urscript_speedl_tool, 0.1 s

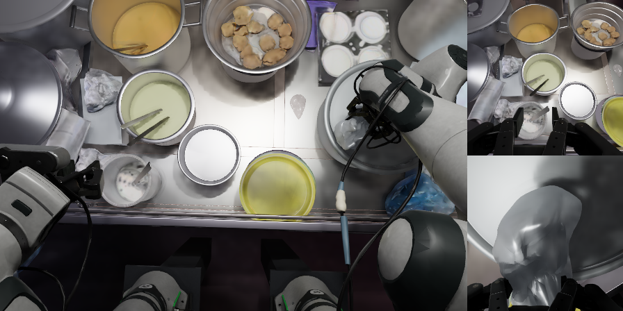R 361 871 202, -21 96 -17, 62 0 -78, 61. L -283 521 47, 0 88 48, 100 3 -5, 44. Camera 1113, -1 99 13, 100 1 0

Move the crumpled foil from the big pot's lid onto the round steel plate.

speedl(in_tool([-0.115, -0.077, 0.039, -0.03, 0.03, -0.09]), a=5) # right
rq_move(196) # right
speedl(in_tool([0.000, 0.000, 0.000, 0.00, 0.00, 0.00]), a=5) # left
rq_move(128) # left
